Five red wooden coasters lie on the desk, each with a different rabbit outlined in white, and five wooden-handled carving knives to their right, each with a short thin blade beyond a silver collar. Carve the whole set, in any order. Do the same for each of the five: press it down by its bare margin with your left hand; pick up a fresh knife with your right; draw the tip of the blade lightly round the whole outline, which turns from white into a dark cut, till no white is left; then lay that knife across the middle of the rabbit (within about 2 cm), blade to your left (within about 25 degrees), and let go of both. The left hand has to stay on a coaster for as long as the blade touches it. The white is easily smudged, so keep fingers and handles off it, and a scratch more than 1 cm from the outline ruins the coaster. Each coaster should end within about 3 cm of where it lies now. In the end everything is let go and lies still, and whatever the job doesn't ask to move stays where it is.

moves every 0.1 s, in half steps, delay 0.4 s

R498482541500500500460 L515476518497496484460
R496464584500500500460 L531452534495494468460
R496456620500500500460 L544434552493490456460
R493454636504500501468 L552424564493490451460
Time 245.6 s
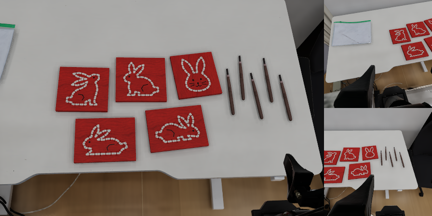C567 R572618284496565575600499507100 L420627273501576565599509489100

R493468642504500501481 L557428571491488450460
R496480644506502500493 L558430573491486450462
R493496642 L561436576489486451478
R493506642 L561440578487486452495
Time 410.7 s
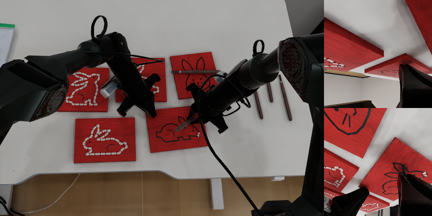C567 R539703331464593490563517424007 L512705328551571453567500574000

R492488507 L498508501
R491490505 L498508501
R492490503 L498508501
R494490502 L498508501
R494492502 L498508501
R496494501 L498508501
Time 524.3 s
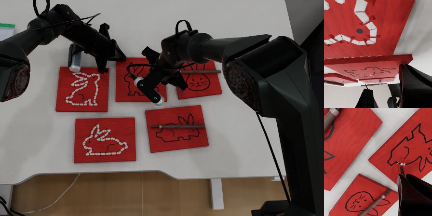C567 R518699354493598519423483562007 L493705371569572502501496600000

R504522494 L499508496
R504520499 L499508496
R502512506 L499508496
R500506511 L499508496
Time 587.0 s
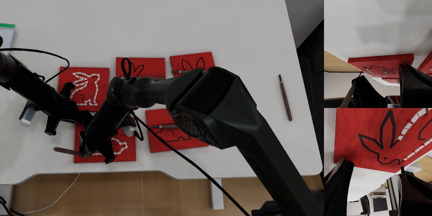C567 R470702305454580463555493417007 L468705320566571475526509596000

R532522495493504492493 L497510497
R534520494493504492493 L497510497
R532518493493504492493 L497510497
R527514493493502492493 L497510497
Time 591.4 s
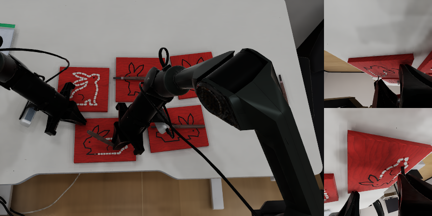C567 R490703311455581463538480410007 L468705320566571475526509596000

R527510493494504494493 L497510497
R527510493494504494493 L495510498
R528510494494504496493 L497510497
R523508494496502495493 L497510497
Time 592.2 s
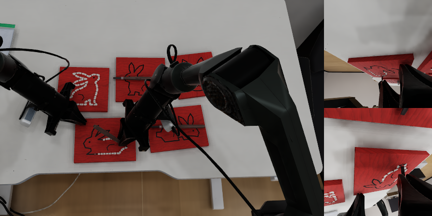C567 R494703314454582464534479408007 L468705320566571476526509596000

R510480486499498498493 L497510497
R507486489 L497510497
R506496492 L495510498
R506504492 L495510498
R505506490 L497510497
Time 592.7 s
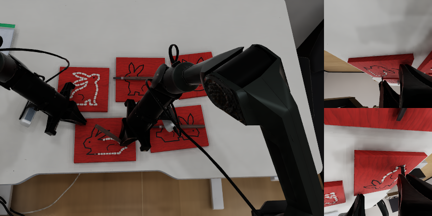C567 R495703314455582464533479408007 L468705320566571476526509596000

R505506490 L497510497
R506504492 L497510497
R506504492 L497510497
R506504492 L495510498
R504504492 L497510497
R502502495 L497510497
L495510498
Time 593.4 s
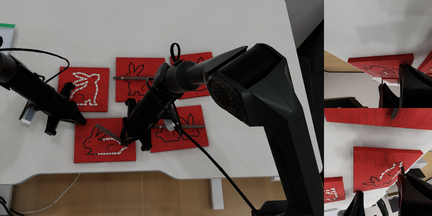C567 R495701313455582465533479408007 L468705320566571476526509596000

L495510498
L495510498
L497510497
L497510497
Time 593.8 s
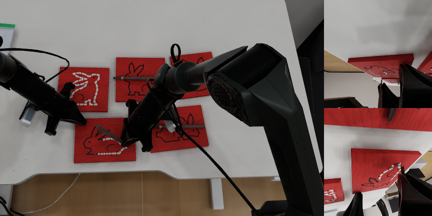C567 R496701313455582464533478408007 L468705320566571476526509596000

R497502499 L497510497
R493504498 L495510498
R493510498 L495510498
R494516500498498501493 L495510498
R492516501 L497510497
R488512502 L497510497
R485506501501496502493 L497510497
R484506497 L497510497
R483502495 L495510498
R485498495503496501493 L495510498
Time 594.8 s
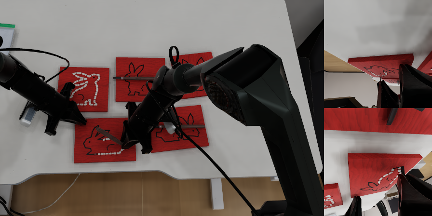C567 R496703312456582463534477409007 L468705320566571476526509596000

R487500494 L497510497
R485504495503496501493 L497510497
R488506496 L495510498
R489506498503496501493 L495510498
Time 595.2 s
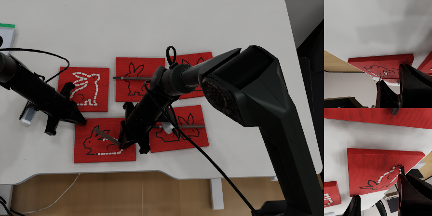C567 R494703312456582463535478409007 L468705320566571476526509596000

R489506498 L495510498
R486506496 L497510497
R487502494503496501493 L497510497
R487498494 L495510498
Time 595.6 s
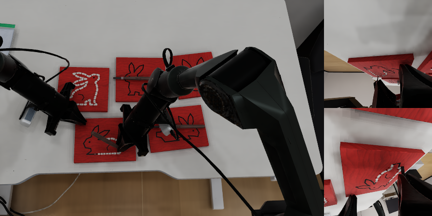C567 R493703310456582462537478410007 L468705320566571476526509596000

R488500496 L495510498
R486504496503496501493 L497510497
R485504501 L497510497
R484506503 L495510498
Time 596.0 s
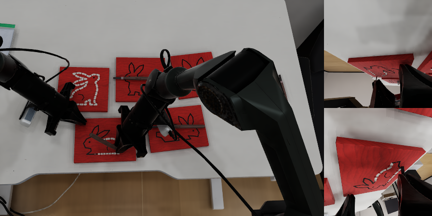C567 R492703309457582461538478410007 L468705320566571476526509596000

R484506503503498501493 L497510497
R484504503 L497510497
R484502502503496503493 L495510498
R485498501 L495510498
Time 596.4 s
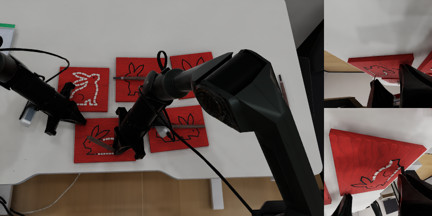C567 R491703308457582461540478411007 L468705320566571476526509596000

R484500502 L497510497
R481504500503496503493 L497510497
R482504502 L497510497
R484506502 L497510497
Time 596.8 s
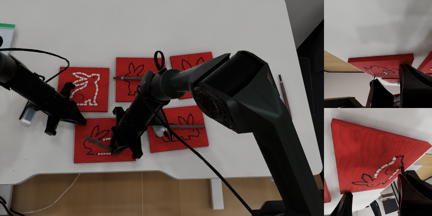C567 R489703308457582461541480411007 L468705320566571476526509596000

R484506502 L495510498
R483504500503496501493 L497510497
R483504500 L495510498
R485502499503496503493 L495510498
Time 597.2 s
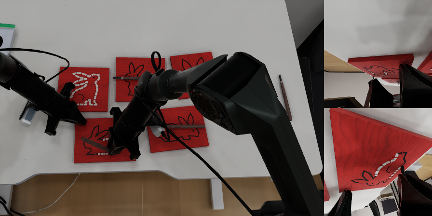C567 R487703308457582461543481412007 L468705320566571476526509596000

R485494499 L497510497
R485488499503498503493 L497510497
R485488501 L495510498
R487490505 L495510498
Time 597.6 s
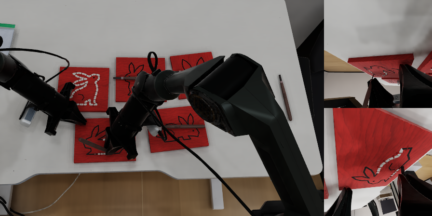C567 R486703308457582461544482412007 L468705320566571476526509596000

R487490507 L497510497
R490490508 L497510497
R490490508 L495510498
R490490508 L495510498
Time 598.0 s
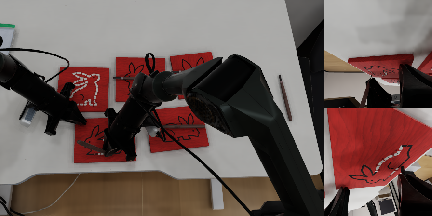C567 R485703307457582461546482413007 L468705320566571476526509596000

R490492508 L497510497
R491492505 L497510497
R495496504 L497510497
R497498503 L495510498
L495510498
L497510497
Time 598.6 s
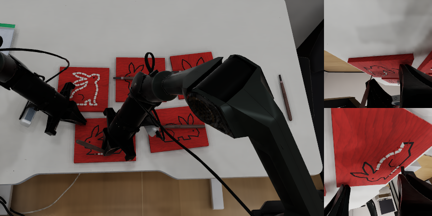C567 R484702307457582462546483413007 L468705320566571476526509596000

L497510497
L495510498
R500508500 L495510498
R498514501 L497510497
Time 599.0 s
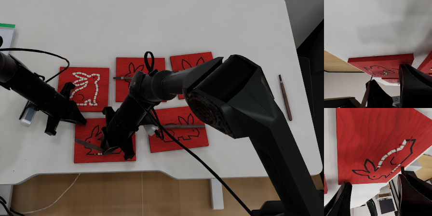C567 R483702308456582462546484413007 L468705320566571476526509596000

R496514501 L497510497
R495516498500498500493 L497510497
R495516493 L497510497
R493512492500496500493 L495510498
R493508492 L495510498
R494502494501496502493 L497510497
R495506493 L497510497
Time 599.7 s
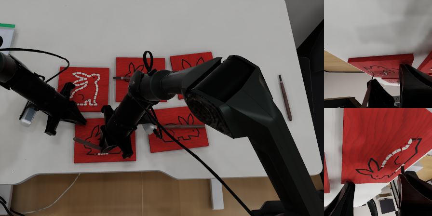C567 R482702309456582463546485412007 L468705320566571476526509596000

R494510494 L495510498
R492512494 L495510498
R491514493500496500493 L497510497
R493512492 L497510497
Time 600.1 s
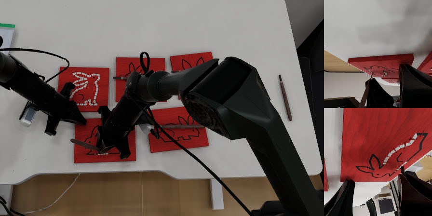C567 R481702308455582463547486413007 L468705320566571476526509596000

R495510491500496500493 L495510498
R495506493 L495510498
R495504493501498502493 L497510497
R495508493 L497510497
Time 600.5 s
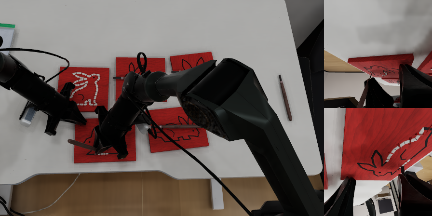C567 R479703308455581463548488413007 L468705320566571476526509596000

R494510494500496500493 L495510498
R494512494 L495510498
R494514494500496500493 L497510497
R497514491 L497510497
